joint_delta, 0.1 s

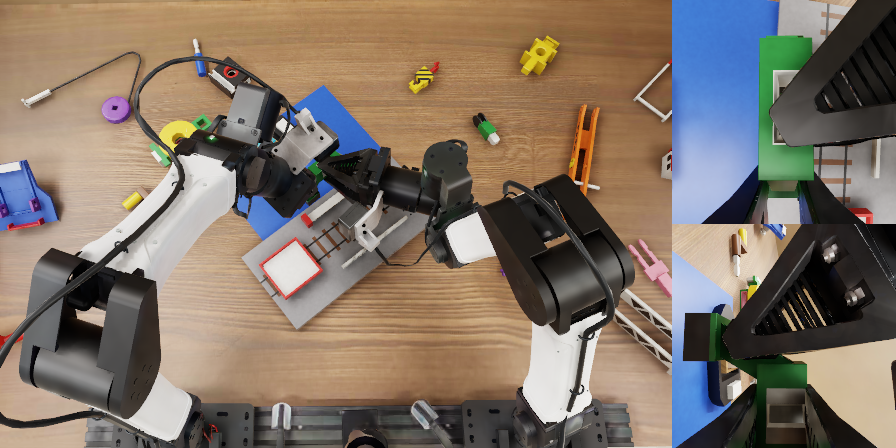R joints 23 120 42 68 -48 -91, 365 40 116, 32 94 -12, 14 7 99, 25. L joints -19 100 66 -36 20 24, 346 72 102, 21 -43 -88, -74 -66 15, 14. Camera 29 21 890, 31 1 -95, -1 -100 -1

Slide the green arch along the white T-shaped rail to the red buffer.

R500500500501500501513 L501499501499503502486
